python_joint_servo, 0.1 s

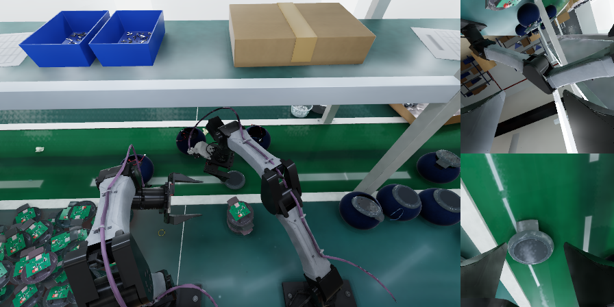R joints 32 145 138 -70 -10 -46, 436 50 54, 9 26 -96, 98 -19 4, 86. L joints 18 80 60 -85 66 -44, 213 126 242, 19 -90 -40, 89 -2 46, 86. Camera -83 44 799, 63 -2 -77, -3 -100 0
right.servo_j([0.559, 2.528, 2.412, -1.227, -0.171, -0.804])
right.gripper.move(0.086)
left.servo_j([0.317, 1.394, 1.055, -1.489, 1.152, -0.765])
left.gripper.move(0.086)

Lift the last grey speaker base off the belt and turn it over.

right.servo_j([0.566, 2.592, 2.513, -1.283, -0.191, -0.871])
right.gripper.move(0.087)
left.gripper.move(0.087)
